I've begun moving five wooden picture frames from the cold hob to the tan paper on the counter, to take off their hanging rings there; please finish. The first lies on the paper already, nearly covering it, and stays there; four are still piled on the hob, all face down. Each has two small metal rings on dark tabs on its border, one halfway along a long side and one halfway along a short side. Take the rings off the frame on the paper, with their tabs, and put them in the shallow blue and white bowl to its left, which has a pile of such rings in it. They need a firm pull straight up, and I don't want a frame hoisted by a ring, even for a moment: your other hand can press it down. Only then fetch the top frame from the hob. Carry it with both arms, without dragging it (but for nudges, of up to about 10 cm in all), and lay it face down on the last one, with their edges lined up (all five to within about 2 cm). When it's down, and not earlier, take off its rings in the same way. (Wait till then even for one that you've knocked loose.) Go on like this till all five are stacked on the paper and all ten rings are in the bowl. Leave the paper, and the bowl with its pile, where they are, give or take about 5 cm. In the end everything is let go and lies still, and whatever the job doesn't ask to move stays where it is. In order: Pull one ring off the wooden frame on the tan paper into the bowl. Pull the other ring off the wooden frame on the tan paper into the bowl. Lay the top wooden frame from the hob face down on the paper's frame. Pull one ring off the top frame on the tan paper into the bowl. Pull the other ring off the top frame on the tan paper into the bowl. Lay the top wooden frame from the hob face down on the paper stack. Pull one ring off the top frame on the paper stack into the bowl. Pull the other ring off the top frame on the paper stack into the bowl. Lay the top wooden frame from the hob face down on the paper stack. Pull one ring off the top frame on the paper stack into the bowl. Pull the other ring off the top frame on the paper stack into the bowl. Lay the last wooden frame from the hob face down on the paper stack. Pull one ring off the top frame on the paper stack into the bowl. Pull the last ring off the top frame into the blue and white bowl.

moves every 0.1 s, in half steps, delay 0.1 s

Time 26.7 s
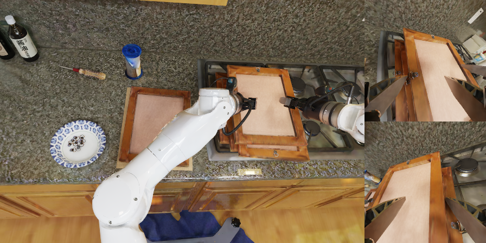C559 R623684382469566568593536508086e666630255 L578685380552564557586458469086e485649279

R474482502504494504500 L527478490503504494500
R474484500502494504500 L527480490502506496500
R474484500502496504500 L527480488502506496500
R472484501502496504500 L527478490503504494500
R472482501504496504500 L527478490503504494500
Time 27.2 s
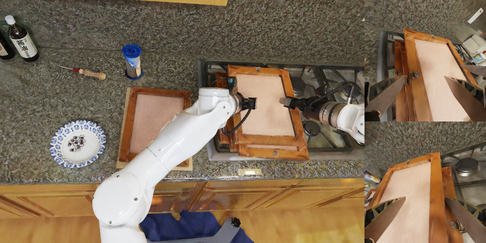C559 R623684382469566568593535508086e666630254 L578685380552564557586458469086e485649279

R472482501504494504500 L527480490502504496500
R472484499502494504500 L527480490502506496500
R474484500502496504500 L527480488503506494500
R474482502504496504500 L527478490503504494500
R472482501504494504500 L527480490502504496500
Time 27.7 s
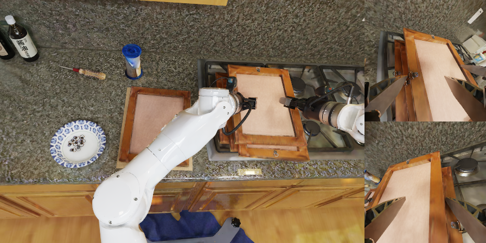C559 R624684382469566569593535508086e666630255 L578685380552564557586458469086e485649279

R472484499502494504500 L527480490500506496500
R474484500501496506500 L527480488501506494500
R474482502503496506500 L527478490503504494500
R474482502504496504500 L527478490503504494500
R474484500502494504500 L527480488503506494500
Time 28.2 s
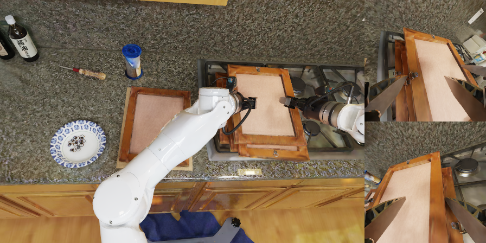C559 R623684382469566569593536508086e666630255 L578685380552564557586458470086e485649279

R472484499502494504500 L527480488503506494500
R472484501504496504500 L527480490502504496500
R472484501504496504500 L525478490502504496500
R474484500502494504500 L527478490502506496500
R474484500502496504500 L529478489503506494500
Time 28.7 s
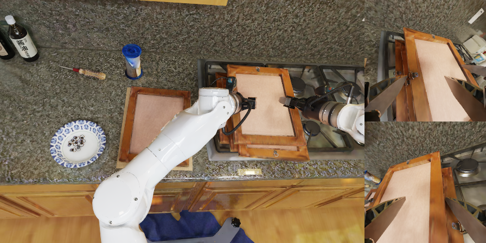C559 R623684382469566568593536508086e666630255 L577685380551564557586458469086e485649279

R474484502504496504500 L527478490503504494500
R472484499504494504500 L527478490503504494500
R472484499502494504500 L527480490502504496500
R472484499502496504500 L527480490502506496500
R474484500502496504500 L527480490503506494500
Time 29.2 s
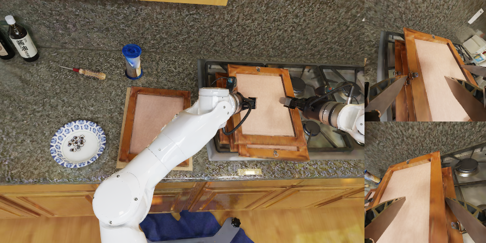C559 R623684382469566568593535508086e666630255 L578685380552564557586458469086e485649279

R474484502504494504500 L527478490503504494500
R472482501504494504500 L525480490503504494500
R472484499501496506500 L527480488502506496500
R474484500501496506500 L527480488502506496500
R474484500502496504500 L527478490503504494500
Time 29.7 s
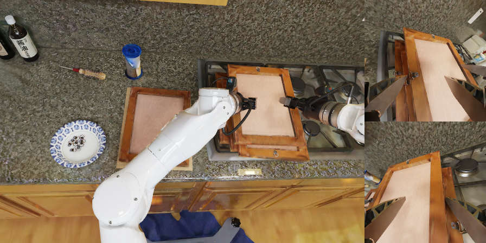C559 R623684382469566569593536508086e666630255 L578685380552564557586458469086e485649279

R474484500502496504500 L527478490503504494500
R472484499504494504500 L527480490502506496500
R472484499504494504500 L525480490500506496500
R472484499502494504500 L525478490503504494500
R474484502502496504500 L529478491503504494500
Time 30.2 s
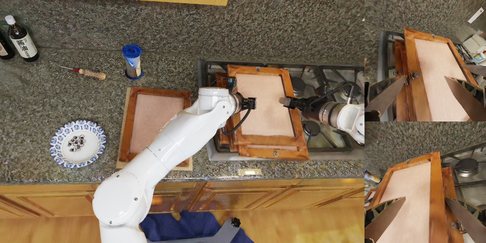C559 R623684382469566568593535508086e666630255 L578685380552564557585458469086e485649279

R474482502504496504500 L527480488502504496500
R472482501503496506500 L525480490502504496500
R474484500502496504500 L527480490503506494500
R476484500502496504500 L529478491503506494500
R474484500502494504500 L527480490501506494500
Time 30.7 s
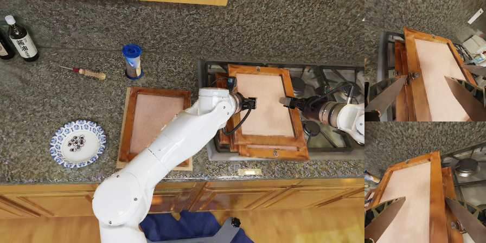C559 R624684382469566569593535508086e666630255 L578685380552564557585458469086e485649279

R472482501503494506500 L525480490500504496500
R474482502504496504500 L527478490502504496500
R476484502502496504500 L529476491505504494500
R474484500502496504500 L529478491503504494500
R472484499504496504500 L527480490502506496500
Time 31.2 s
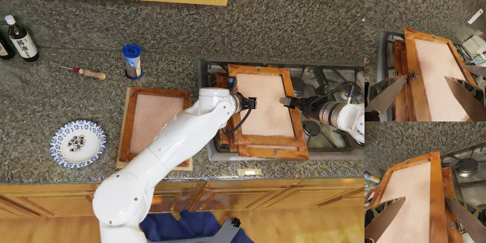C559 R624684382469566568593535508086e666630255 L578685380552564557586458470086e485649279

R472484499504494504500 L525480490502506496500
R474484500502494504500 L527478490503506494500
R476484500501496506500 L529478491503504494500
R474484502501496506500 L527478490503504494500
R472484501504496504500 L527480488502506496500
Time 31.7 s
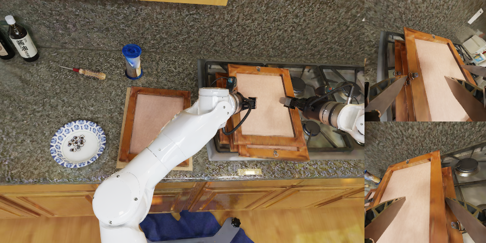C559 R623684382469566569593536508086e666630255 L578685380552564557586458469086e485649279

R472484501504494504500 L527480488502506496500
R472486499502494504500 L527480490503504494500
R474486498502494504500 L527478490503504494500
R472486497502496504500 L527480490502506496500
R472486499502496504500 L525480490500506496500
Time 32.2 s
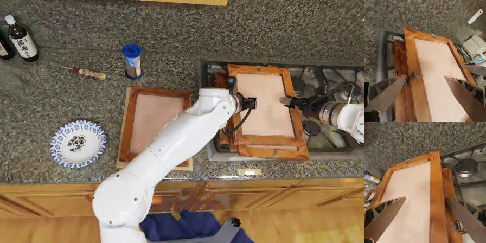C559 R624684382469566569593535508086e666630255 L578685380552564557586458469086e485649279

R472484499501494506500 L525478490503504494500
R474482502504494504500 L527478490503504494500
R474484502504496504500 L527480490502506496500
R472486499502496504500 L527480490502504496500
R474486500502496504500 L527478490503504494500
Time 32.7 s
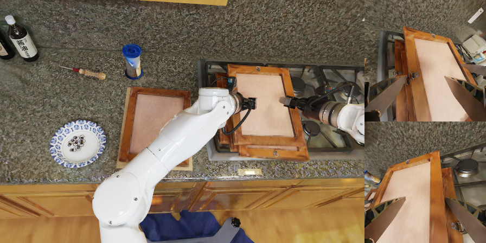C559 R623684382469566569593536508086e666630255 L578685380551564557586458470086e485649279

R474486500502494504500 L527478488503506494500
R474484500502494504500 L527480490503506494500
R474484500502496504500 L527480490502504496500
R472484499504496504500 L525480490502504496500
R472484501504494504500 L527478490502504496500
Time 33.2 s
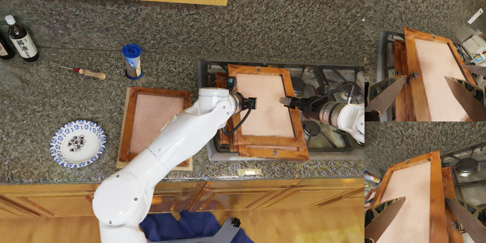C559 R623684382469566569593536508086e666630255 L578685380551564557586458470086e485649279

R474484500502494504500 L527478490503506494500
R474486500502496504500 L527478490503506494500
R464480501 L519474490501504494500
R452476498500496504500 L509470489498504496500
R428468495497494506500 L485464491498504496500
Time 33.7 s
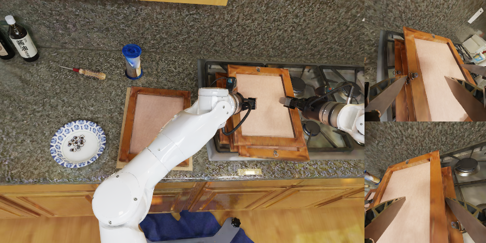C559 R622684382470567568593536507086e665629256 L577685380552565556586458470086e483648278

R410464494497494506500 L465458491499504494500
R386466492498494504500 L441460489499504494500
R376468491500494504500 L431460486498506496500
R367474486500494504500 L423464489498506496500
R367480486498496502500 L423468489499504494500
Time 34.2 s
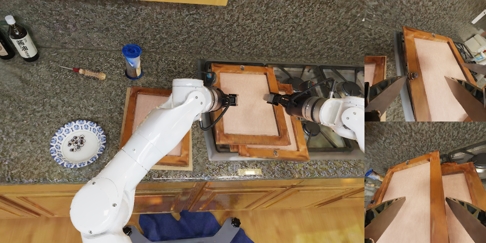C559 R601680380469569566593537505086e659624261 L555681378552568552585457471086e472646273

R365484484498494502500 L419474489501504494500e445482467
R365486482500494504500 L419476487502504496500e447480463
R365494480502494504500 L419484487502504498500
R367500480502494502500 L421490487502506496500
R367508480500494502500 L421496489503504494500
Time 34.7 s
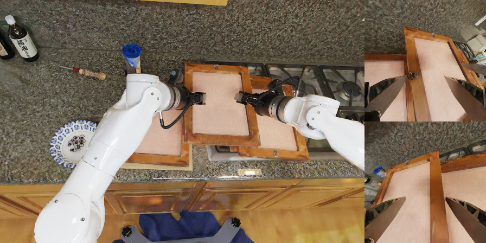C559 R574680378470569565593537504086e648620270 L528681376553568551585457470086e460644265

R367512480500494502500 L421500491503504494500
R371522480500494502500 L425512491502504496500
R373528480500494504500e436520544 L425520491
R375536479500494504500e436530544 L428528491500504496500
R379540481502496504500 L430532492501504494500e487492485
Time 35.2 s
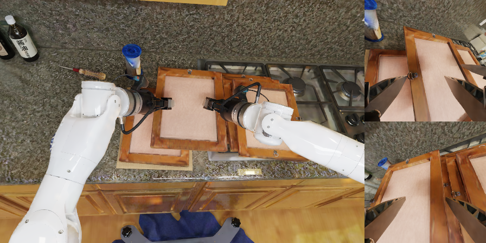C559 R548688375470570565593537503086e633621280 L502689374553568551585457470086e452643257

R381542481 L432534494501504494500e491492489
R381544479500494504500 L430536494502504496500
R397540481500494504500e435540528 L446532497502504496500
R411536484e446544521 L460530498502504496500
R439536488 L488530501502504496500
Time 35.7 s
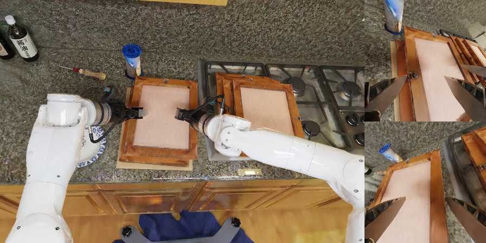C559 R526703372470570565593537503086e618630288 L480703372553568550585456470086e450645255

R459538490 L508532503500504496500
R472530493 L522522502502506496500
R476520494 L526512504503504494500
R479510492 L526504502503504494500e504494504
R477508488 L526506498502504496500e502492502
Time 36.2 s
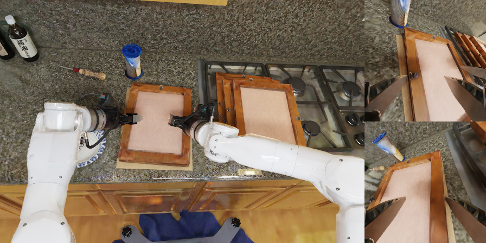C559 R525710372470570565593537503086e615634289 L479709372554567551584455470086e451647256

R485506493 L512508497500506500500
R494506497 L502506498500506498500
R504506498 L492500499
R514504497 L482496500
R512504497 L484494505
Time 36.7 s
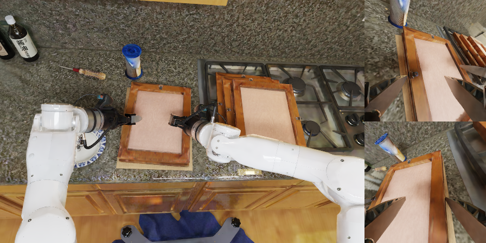C559 R525710372467569564592538505086e616635289 L478710371557566549582453468086e452646258

R506502501 L489496505
L500496504
L502496504
L502496504
L502496502
L502496502
L502496502
L500496504
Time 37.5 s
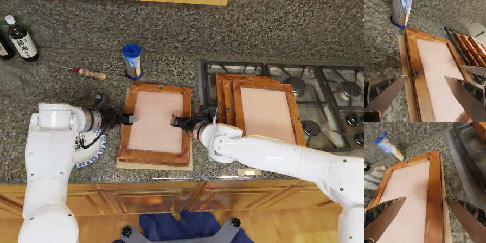C559 R526710372467569564592538505086e617635289 L477710372556566549583453468086e453646258

L500496504
L500494504
L500494502
L500496502
R502486500502500500500 L500480502506502501500
R502472498506500499500 L500466502510502501500
R494458499512494495500 L496458504512498505460
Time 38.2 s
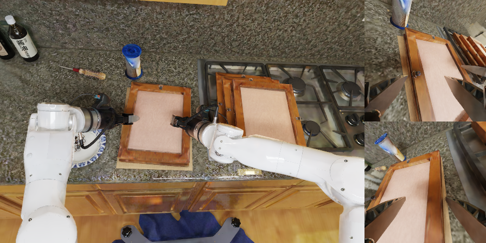C559 R526708372468568566592538506086e617633289 L476708371556565551583455467086e451645256

R482454498515488493500 L498458504511498507460
R468474501513474485500 L499474506504488522467
R452496500510460475500 L495492508499478538486
R450506501511458473500 L512492503496480542495
R449502505510458475500 L510494505496478544500
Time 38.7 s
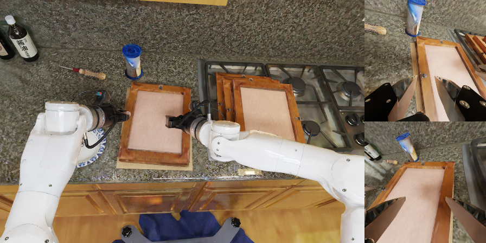C559 R517703372460566563591521535086e613629288 L471705373529576558596477482039e447641250

R451506506510458475500 L505494507496478544500
R451504508510458475500 L505496507496480542500e527466533
R457518504508470481500 L509492507500492522500e520468520
R461528506507480487500 L500496502501498508500
R476540498501490492500 L494498501
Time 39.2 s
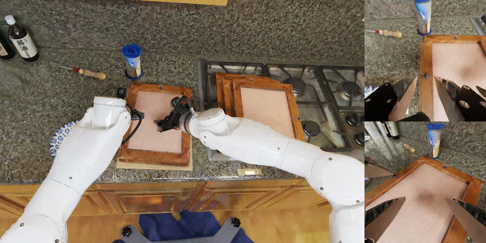C559 R506706373454570555577501563086e603628288 L471706373500582557600502496039e449636253

R492538497 L500492504
R498522498 L500492504
R498510498 L500492504e504486500
R496502500 L500496504e504486500
R496502500 L500496502
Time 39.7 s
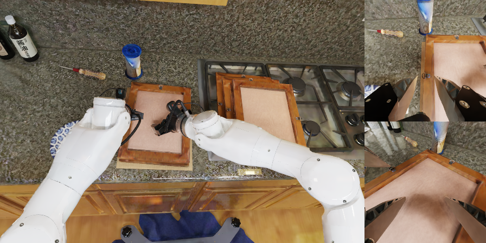C559 R506710373455571554577500564086e600631289 L471705373500582558600502497039e449635253

R496502498
R496502498 L502494504
R496502498 L502496502
R496504498 L502496502
R496504498 L502496502
R496502496 L502496502
R496502496 L502496502
R496502498
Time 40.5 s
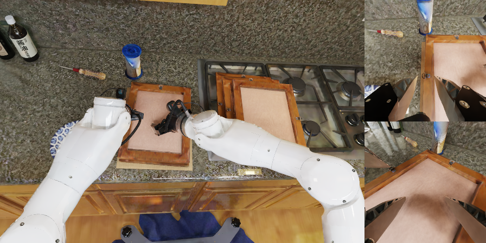C559 R505710373455571554577500564086e600631289 L471705373500582558600502496039e450635253

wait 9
R502508498 L500512502
R502518496 L502524504498502500500
R505524492 L502532500
R511530491 L496530500
R511528491 L496528500
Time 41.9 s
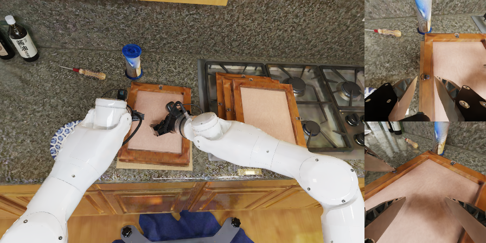C559 R504711373453569556577501564086e600632289 L472709374501582558600503495039e450635254

R511528491 L498526498e504494502
R511528491 L498516498500500500462e504488500
R511528491 L496508498500500502462
R511528491 L500498500498500500477
R511526491 L502490504498500500479
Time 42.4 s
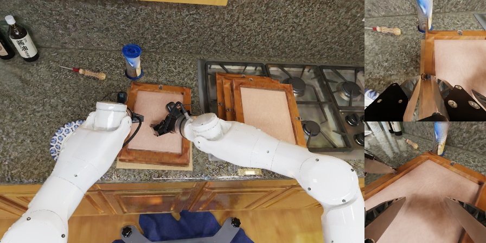C559 R504711373453569556577501564086e600632289 L471711375500581558600503496022e451634254

R511526491 L501478506500500500479
R511528491 L501468508502500498479
R511528491 L483456490504496498490
R511528491 L463458468504494498490e474478455
R511526491 L427482437506494499490e449496419
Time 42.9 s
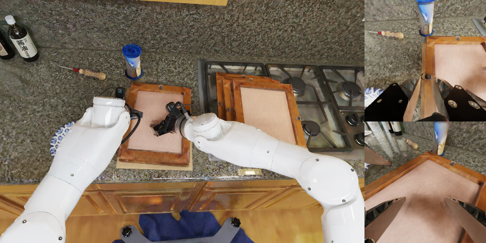C559 R504711373453569556577501564086e600632289 L468703373499580560600502498022e448634248

R511526491 L406508413506494499490
R511520493 L399532400504492496490
R509512495 L410532407508494497490
R506504497 L425556423506494497490
R504496498 L442578436504494496490
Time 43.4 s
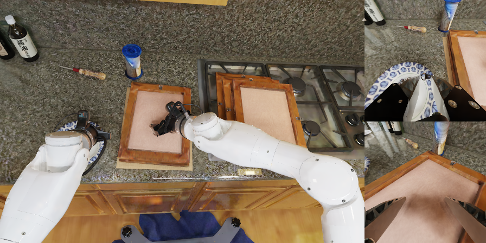C559 R505711373454570555577501564086e600632289 L442708352496575566600501505022e436640225

R502496500 L466568457
R500496500 L479552470500496498490
R500496500 L495522489
L499514492
R500498500 L500504496
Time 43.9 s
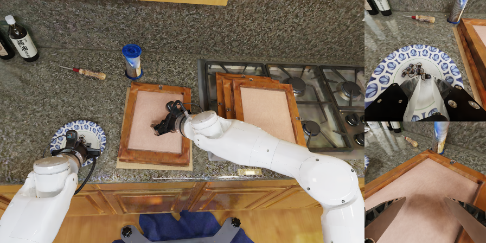C559 R505711373455571554577500564086e599631289 L437718346495574567600500507022e435644216

R500500500 L498504498
L498504498
L498504498
L498504498
L498504498
L498504498
L500504498
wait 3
R500496500 L500500498500500500514
R500492500 L500500498500500500512
R506480501 L506488505500502500509
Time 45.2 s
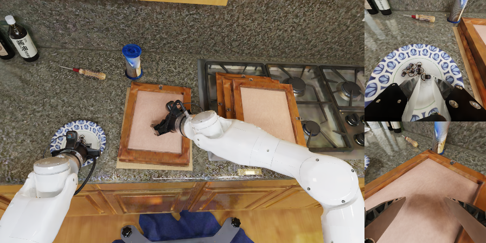C559 R505710373455571554577500564086e600630289 L437718346495574567600500507032e435644217

R510472501 L511476511
R530476505502500502500 L529444533504502500500
R548486506504500504500 L544422548506504501500
R563496510504502504500 L570432571506506501500
R568500508504502502500 L583456586506504501500
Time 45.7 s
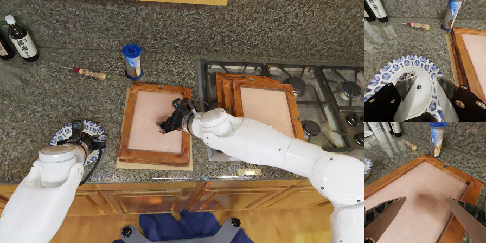C559 R513706374453569555577500564086e607627288 L446707355497573568600499505033e437641225

R560504507504502502500 L592478593504504500500
R552508507 L588490592504504502500
R532518503 L588492592504504502500e545498597
R516524503 L588492592504504500500e552508593
R504522498 L592490595506504499500
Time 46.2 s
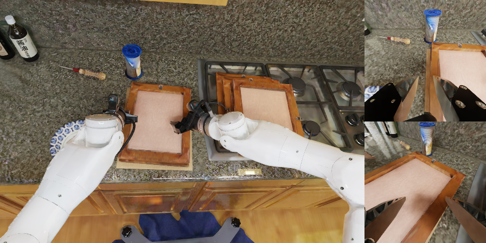C559 R522708375453567557577500564086e616627288 L471704379500571571600500500033e448636249

R504518498 L590488597506502501500
R502508500 L586492594504502500500
R502504500 L586492596504502500500
L574502587504502498500
L567510576504502498500e589536558
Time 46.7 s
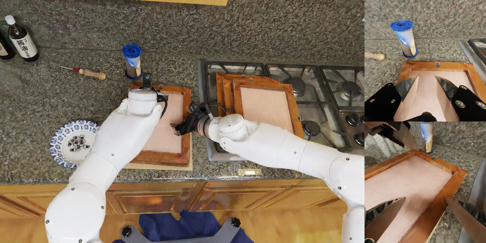C559 R523710375453567557577500564086e616628288 L497703403504568573600500495033e468638270

L535512553e565532538
L525510532
L503502516
L499500506
hold
